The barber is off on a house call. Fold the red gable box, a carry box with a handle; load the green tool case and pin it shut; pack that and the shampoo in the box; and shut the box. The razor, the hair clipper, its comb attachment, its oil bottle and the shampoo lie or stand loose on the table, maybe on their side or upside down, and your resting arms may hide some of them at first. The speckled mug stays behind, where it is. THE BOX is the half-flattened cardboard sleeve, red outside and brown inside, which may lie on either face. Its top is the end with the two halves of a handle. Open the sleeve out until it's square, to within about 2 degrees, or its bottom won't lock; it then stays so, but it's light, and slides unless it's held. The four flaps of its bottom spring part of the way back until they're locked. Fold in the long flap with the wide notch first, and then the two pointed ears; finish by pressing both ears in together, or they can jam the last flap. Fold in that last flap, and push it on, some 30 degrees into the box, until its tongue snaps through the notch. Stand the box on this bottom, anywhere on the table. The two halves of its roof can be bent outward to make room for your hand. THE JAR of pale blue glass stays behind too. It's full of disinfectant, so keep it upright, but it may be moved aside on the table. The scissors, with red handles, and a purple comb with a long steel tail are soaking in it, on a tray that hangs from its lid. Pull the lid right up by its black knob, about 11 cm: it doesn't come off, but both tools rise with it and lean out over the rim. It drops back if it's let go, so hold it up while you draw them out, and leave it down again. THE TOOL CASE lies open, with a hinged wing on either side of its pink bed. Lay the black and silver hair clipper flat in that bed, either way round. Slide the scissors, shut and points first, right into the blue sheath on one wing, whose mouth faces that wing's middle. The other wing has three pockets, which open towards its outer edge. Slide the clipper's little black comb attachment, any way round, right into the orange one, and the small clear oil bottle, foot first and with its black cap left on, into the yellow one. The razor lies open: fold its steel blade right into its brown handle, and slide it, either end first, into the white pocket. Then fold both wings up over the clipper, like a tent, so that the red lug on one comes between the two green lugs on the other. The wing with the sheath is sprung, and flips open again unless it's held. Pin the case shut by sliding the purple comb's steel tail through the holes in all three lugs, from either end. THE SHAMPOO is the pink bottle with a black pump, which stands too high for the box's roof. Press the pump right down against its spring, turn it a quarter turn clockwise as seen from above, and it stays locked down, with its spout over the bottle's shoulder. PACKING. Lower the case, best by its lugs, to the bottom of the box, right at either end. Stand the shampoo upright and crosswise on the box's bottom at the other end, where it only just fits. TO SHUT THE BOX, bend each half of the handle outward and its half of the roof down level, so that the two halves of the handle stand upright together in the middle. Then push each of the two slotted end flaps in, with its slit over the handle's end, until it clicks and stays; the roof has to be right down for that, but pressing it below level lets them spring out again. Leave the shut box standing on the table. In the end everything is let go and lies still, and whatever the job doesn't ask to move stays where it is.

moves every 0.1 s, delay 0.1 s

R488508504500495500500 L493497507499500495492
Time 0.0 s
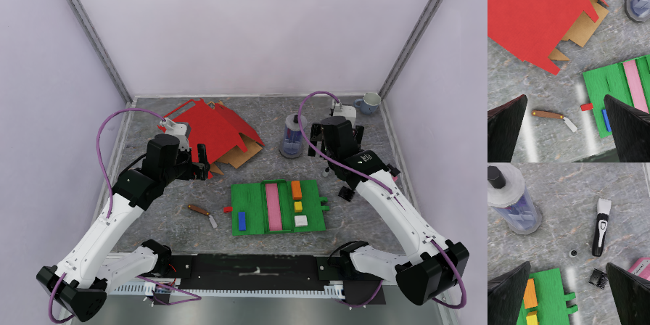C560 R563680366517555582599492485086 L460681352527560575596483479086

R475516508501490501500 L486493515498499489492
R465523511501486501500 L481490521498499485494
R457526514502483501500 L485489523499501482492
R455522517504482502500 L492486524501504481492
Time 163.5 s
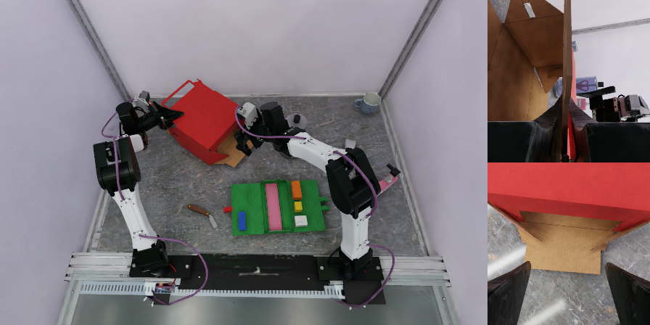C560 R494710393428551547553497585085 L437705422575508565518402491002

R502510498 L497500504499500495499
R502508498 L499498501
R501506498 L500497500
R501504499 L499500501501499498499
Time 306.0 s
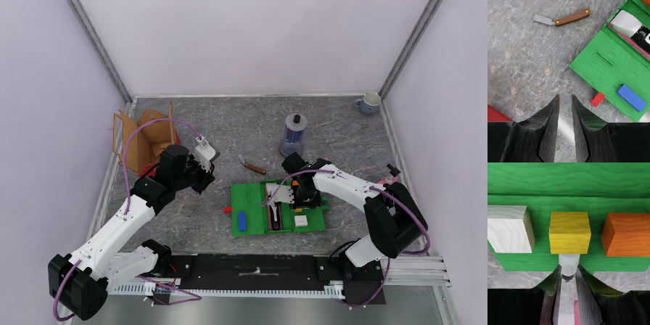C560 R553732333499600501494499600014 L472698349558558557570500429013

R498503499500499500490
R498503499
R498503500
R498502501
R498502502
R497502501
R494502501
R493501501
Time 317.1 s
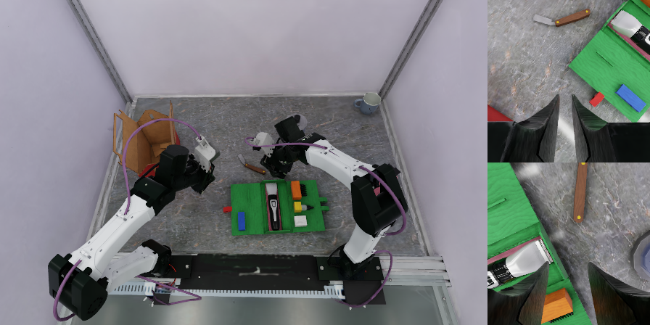C560 R521720365450583523539498592043 L472698349558558557570500429013

R491498519504504508500
R491499518503504507500
R492498517503504507500
R494497515504503506500
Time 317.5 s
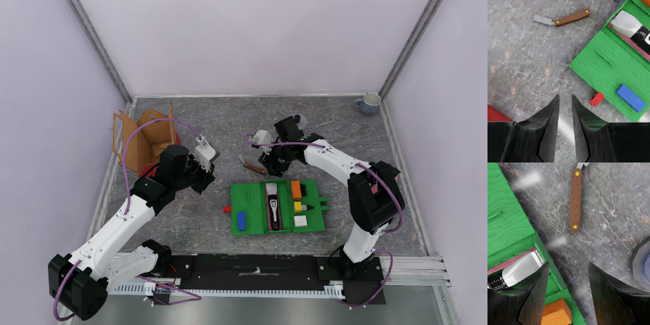C560 R519721367448582524542500591043 L472698349558558557570500429013

R495495513504502505500
R497493512504501504500
R498494511504501504500
R498494511504501503500
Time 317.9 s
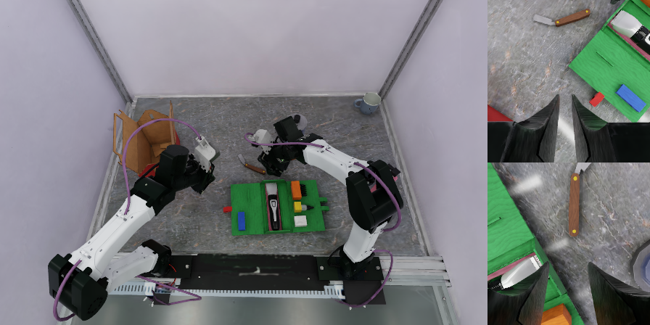C560 R518722367447581525542500591043 L472698349558558557570500429013

R498494511504501503500
R499495510504501503500
R499496507503501502500
R499497504
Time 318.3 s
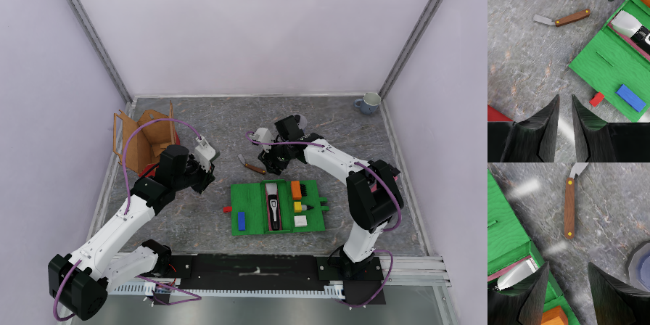C560 R518721370445579527543499590043 L472698349558558557570500429013

R499499501
hold
hold
hold
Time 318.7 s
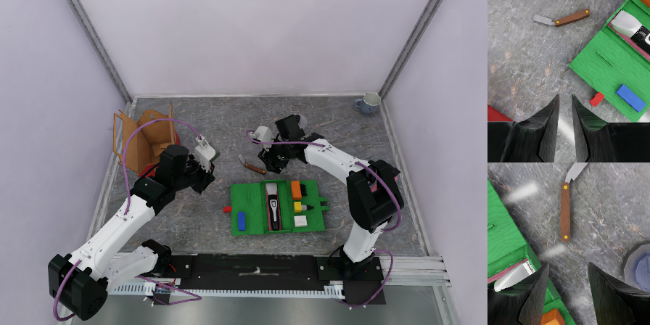C560 R518720371445578528544498590043 L472698349558558557570500429013

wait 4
R496512500499499500495
R491523502499498500495
R491523502
R491530502499498499494
R490528499499498500495
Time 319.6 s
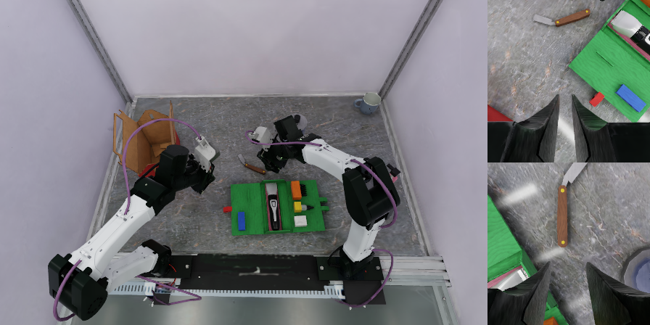C560 R516725373445578528543498590038 L472698349558558557570500429013

R489527499
R492523497
R494521497
R495518498
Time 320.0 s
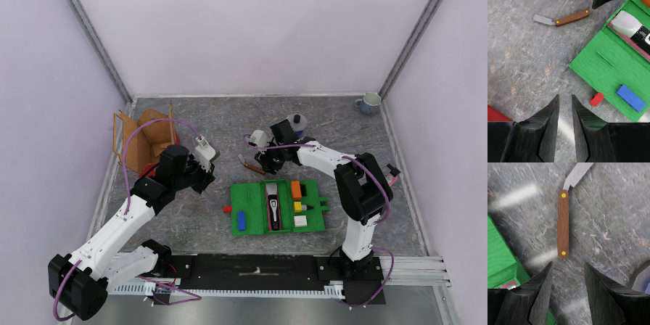C560 R514730373444578528543498590034 L472698349558558557570500429013

R495518497
R497517496
R498517495
R498517495
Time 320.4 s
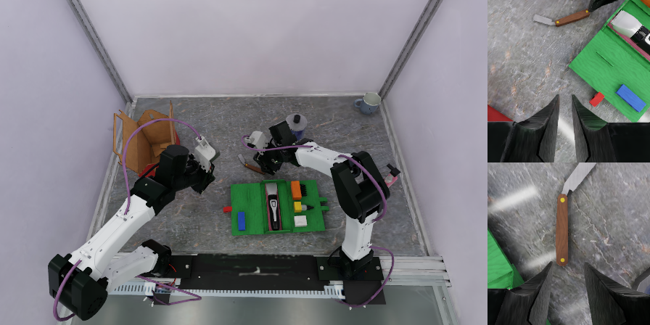C560 R513732374443577529543498590034 L472698349558558557570500429013

R498519495
R498520494498498498500
R498518493498498498500
R499514493
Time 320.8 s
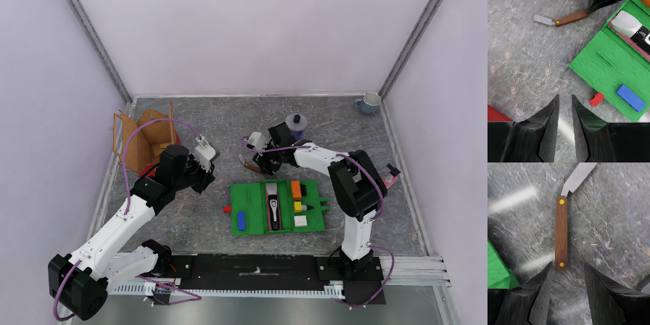C560 R512734375443577528542498591034 L472698349558558557570500429013

R499511494
R500510494
R501510494
R501510493
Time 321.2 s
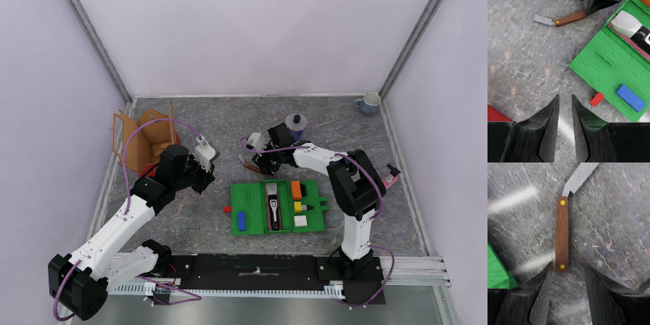C560 R512734375443577528542498591034 L472698349558558557570500429013

R501510494
R500508495
R500504498
hold
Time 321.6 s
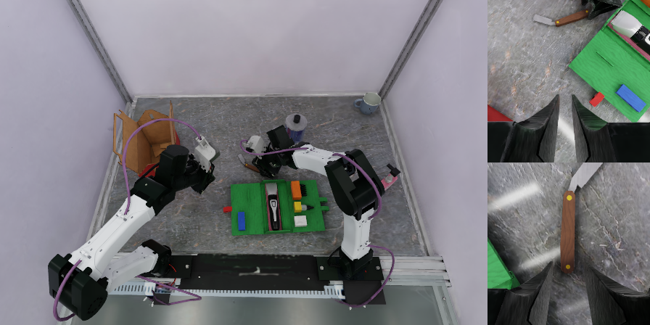C560 R512737373444579526541499591034 L472698349558558557570500429013

R500498501501500500482
R501498501501500500482
R501498501501500500487
hold
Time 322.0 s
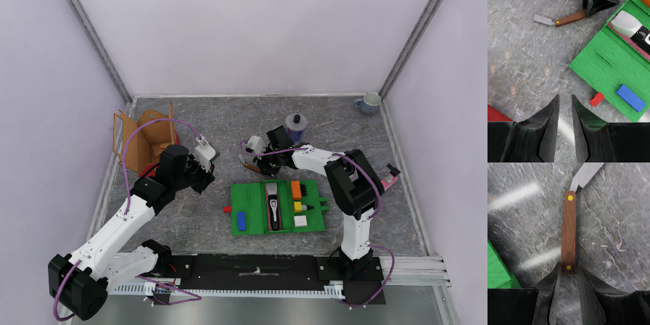C560 R512737373444579526541499591017 L472698349558558557570500429013

R501498501
R500498501
R500498501
R500498501500501500483
R500498501500501500483
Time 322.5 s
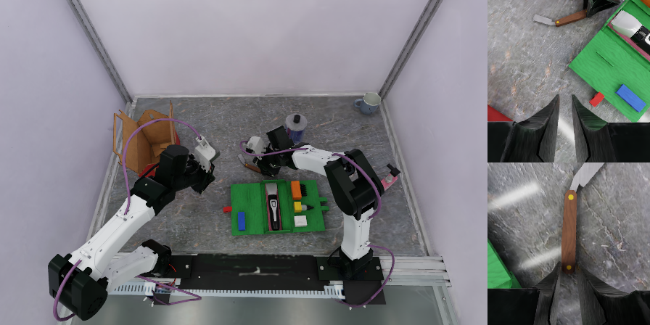C560 R512737373444578526541499591015 L472698349558558557570500429013

R500498501500501500486
R500498501500501500486
R500498501500501500486
R500498501
R500498501
R500498501
R500498501
R500498501
R500498501
R500498501
R500498501
R500498501
R500498501
R500498501
R500498501
R500498501
R500498501
hold
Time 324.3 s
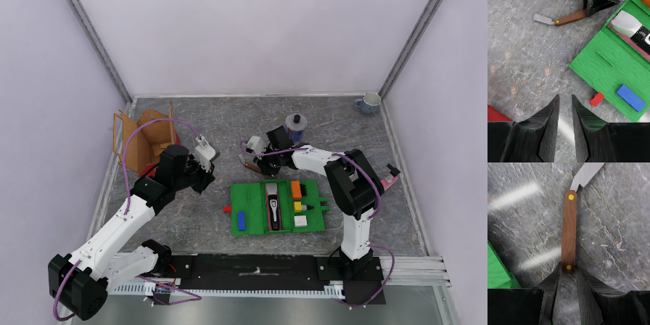C560 R512737373444579527542499591014 L472698349558558557570500429013

hold
hold
hold
R498484502503499502490
R497470504507499504490
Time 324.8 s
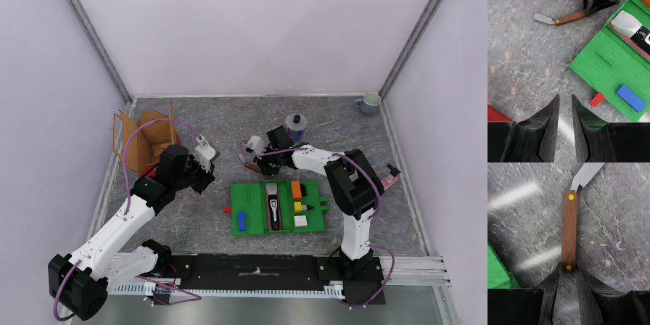C560 R512737373445579527542499591014 L472698349558558557570500429013

R496457506510499506490
R495449509512499508490
R496453507511499507490
R499462504509498506490
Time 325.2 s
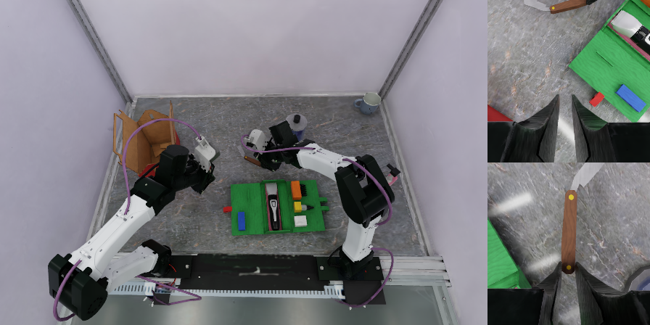C560 R511723375440572535542491590014 L472698349558558557570500429013

R513474496505494503490 L513505500501506497500
R526481489502489501490 L526510500502511494500
R531488484500486500490 L533513500502514492500
R538496479498483498490 L538516499502517492500
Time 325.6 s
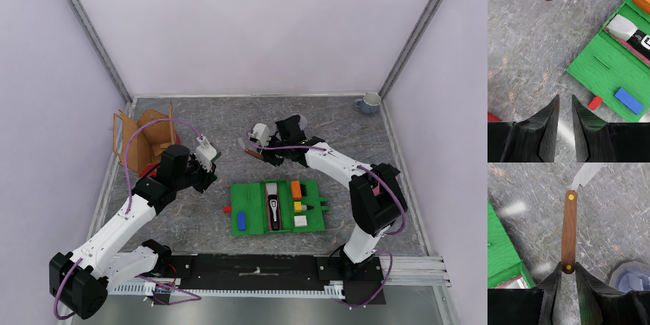C560 R516713374437568537539487591014 L476700349563556554566498425013

R538505472495481497490 L540513500503517490500
R539511465493478496490 L542509501505518489500
R527513469493482497490 L532505500505514491500
R528511468493482498490 L532504500506515491495
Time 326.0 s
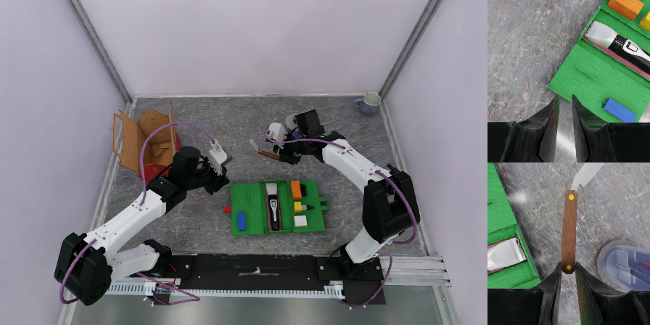C560 R529711370436572528527487595014 L486705349573551545555493417013

R529509467493481498490 L534504499506516491495
R535507465492479498490 L539508499506518490500
R527505472493483500490 L530509497504514493500
R526501473494482501490 L529507497505514492500
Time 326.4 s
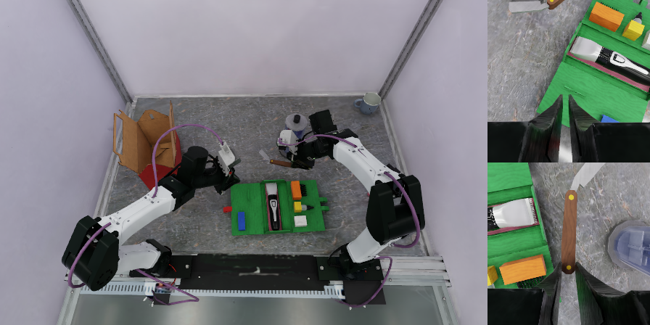C560 R540712364438577516515491599014 L495708349582545536544492411005

R525499472495481501490 L532504497506515490500
R531498469494479501490 L538507497506518489500
R524499474494484502490 L529509495505515492500
R522502473493484502490 L532508495506516491500
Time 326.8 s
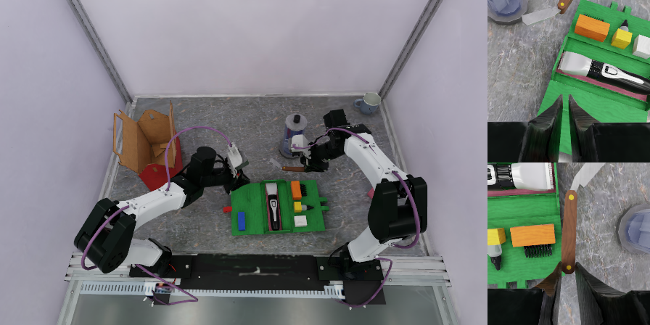C560 R551711359439579507501492600014 L504711350589538527532490406005

R520507472492483502490 L537504496507518489500
R518508474492485503490 L537505496507518489500
R512514480492489503490 L540507497506519489495
R504519484492492504490 L541496499509519486495
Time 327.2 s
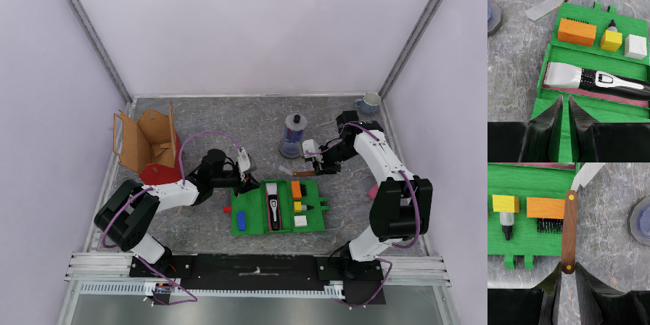C560 R558710355440580500490493599014 L512718348593533514519488402001

R498522487493494504490 L542490502510518485500
R497521488492496504490 L531489500509514488500
R496519487492498504490 L525490498507512490500
R495517489492498504490 L522490498506511491500
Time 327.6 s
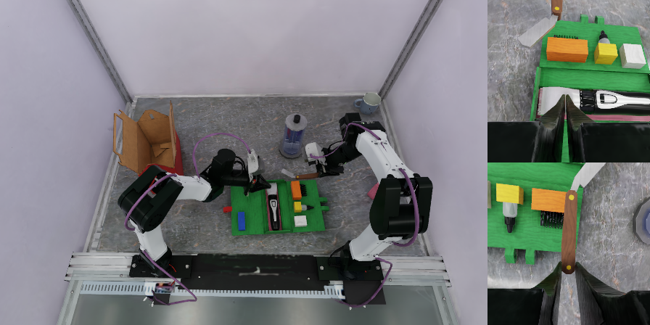C560 R558712354440580498486493599014 L521719349597523503505492400000

R495516489492499504490 L523493499505511492500
R495515490492499504490 L520498497504510493500
R495515490492499504490 L517498496503509495500
R495513491493499504490 L515497496503508495500
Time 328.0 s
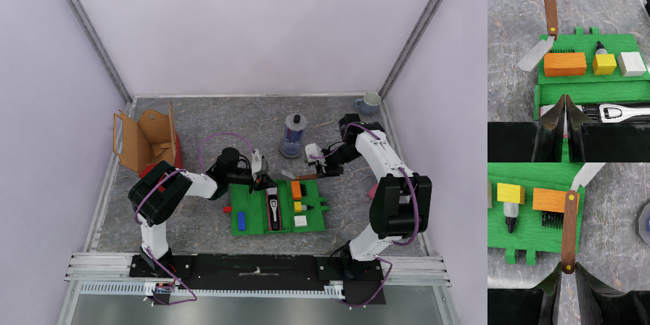C560 R558714353440580495486495599014 L526719349598518497497495400000

R496507493496499503490 L515496497502507495500
R497500496 L514498498502507495500
R498497499 L513500497501506496500
R499497499 L510499497501505497500
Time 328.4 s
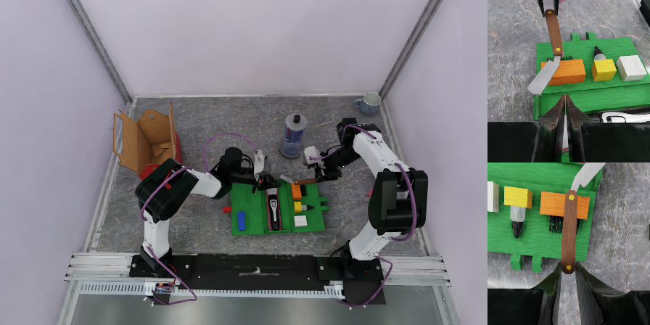C560 R557717352438578492485499599014 L529720349599515492492497400000

R500498499 L508497497501504498500
R500498499 L506496497501503498500
L505497498
L504498497
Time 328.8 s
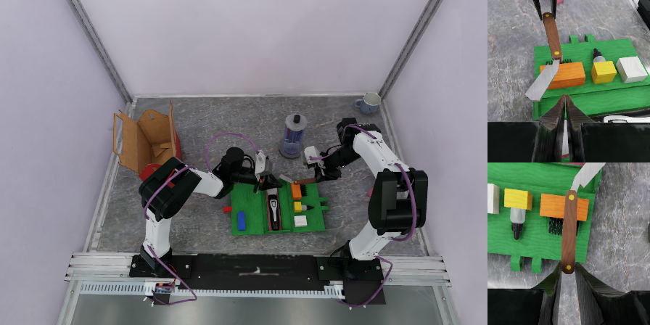C560 R557716352438578492485499599014 L530719349599513491491498400000

L504499497
L503499498
L502500499
L501500500
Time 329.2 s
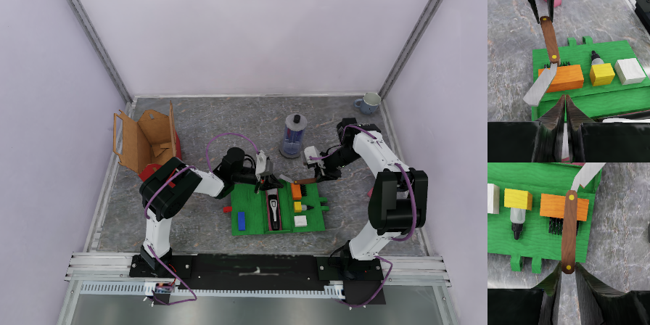C560 R557716352438578492485499599014 L531719348599512489489499401000

hold
hold
L503498505
L505497509
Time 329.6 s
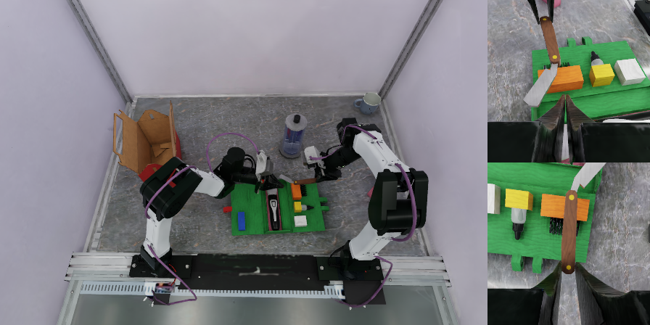C560 R557716352438578492485498599014 L531719348599512489489498401000

L507496513
L506498513
L505502513497500503500
L505504515497500503500
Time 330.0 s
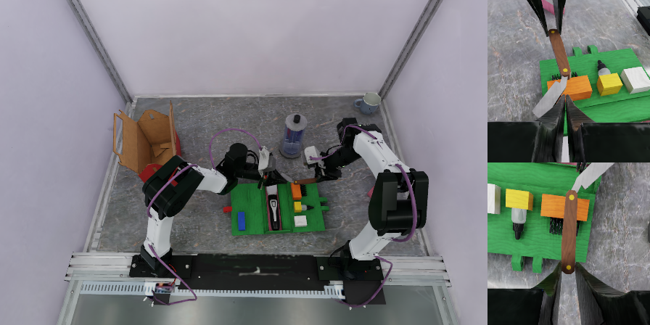C560 R557716352438578492485498599014 L535716351599510487487501401000

L506505517498499503500
L506506516498498503500
L507507514498498503500
L509507513498498503500
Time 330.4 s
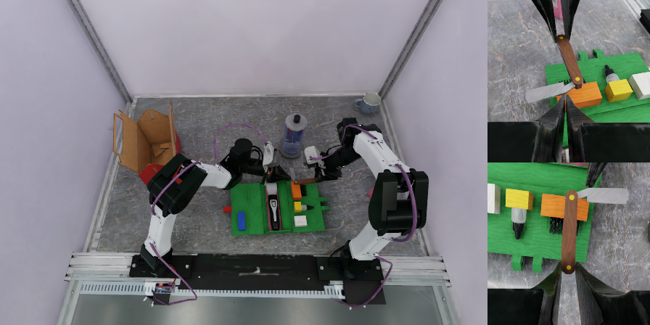C560 R557716352438578492485498599014 L538716355598510486486500401000

L511507511498498503500
L512506509498498503500
L513506505498497503500
L515506501498497503500
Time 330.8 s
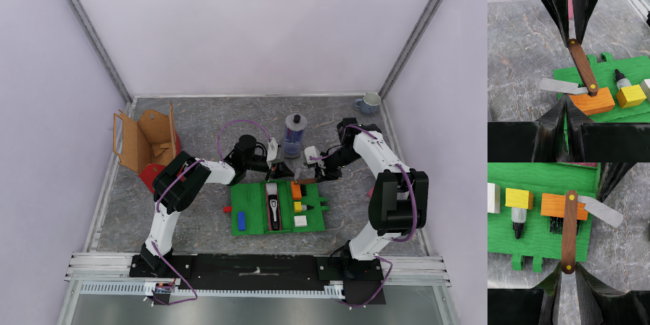C560 R557716352438578492485499599014 L542716358598510486486500401000

L515507497498497503500
L514507495498497503500
L509508497497497503500
L507507497497497503500
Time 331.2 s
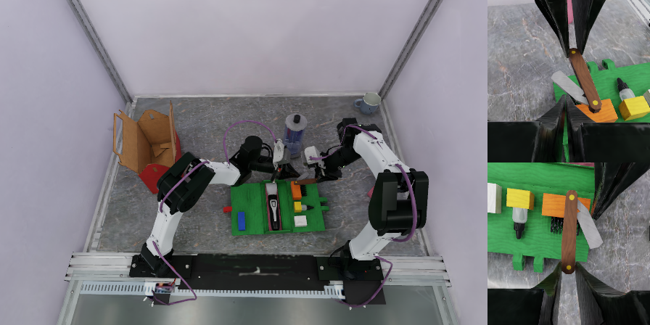C560 R557716351438578491485499599014 L546716356598510486486501401000

L505507496497497503500
L505506495498498503500
L505506493498498503500
L505506492498498503500
